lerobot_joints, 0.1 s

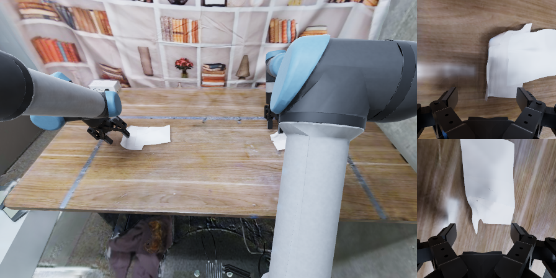R joints -188 -44 68 -85 -100 68, 642 -253 51, -49 -10 -87, -83 -25 50, 74. L joints -170 -59 101 -129 -112 5, 584 399 44, 3 -38 -93, 9 -92 38, 79. Camera 46 12 627, 68 2 -73, 2 -100 -1
{"right_j1.pos": -188.5, "right_j2.pos": -44.4, "right_j3.pos": 67.7, "right_j4.pos": -84.9, "right_j5.pos": -99.6, "right_j6.pos": 68.0, "right_grip.pos": 87, "left_j1.pos": -169.7, "left_j2.pos": -59.0, "left_j3.pos": 100.6, "left_j4.pos": -129.2, "left_j5.pos": -111.9, "left_j6.pos": 5.4, "left_grip.pos": 93}

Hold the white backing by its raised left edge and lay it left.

{"right_j1.pos": -188.1, "right_j2.pos": -43.8, "right_j3.pos": 63.0, "right_j4.pos": -80.8, "right_j5.pos": -99.5, "right_j6.pos": 68.4, "right_grip.pos": 100, "left_j1.pos": -168.7, "left_j2.pos": -61.0, "left_j3.pos": 98.9, "left_j4.pos": -125.5, "left_j5.pos": -111.9, "left_j6.pos": 6.5, "left_grip.pos": 100}
